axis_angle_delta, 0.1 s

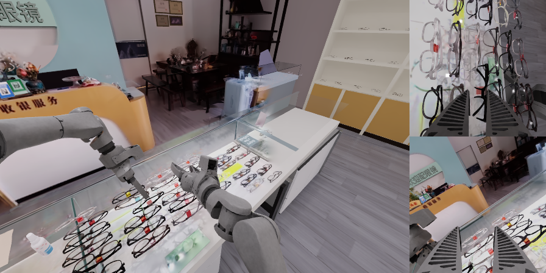R 550 113 178, 82 47 -32, 30 -84 -45, 74. L 516 283 54, -11 -39 -91, -74 -58 34, 36. Base. Camera 54 23 649, 84 0 -55, 0 -100 0

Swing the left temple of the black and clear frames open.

right position: 0.0 0.0 0.0; rotation: -0.04 0.61 0.79 0.1; gripper: 7.3
left position: -0.5 -0.1 -0.6; rotation: -0.38 -0.91 -0.14 2.6; gripper: 3.8
base: 0.0 0.0 0.0
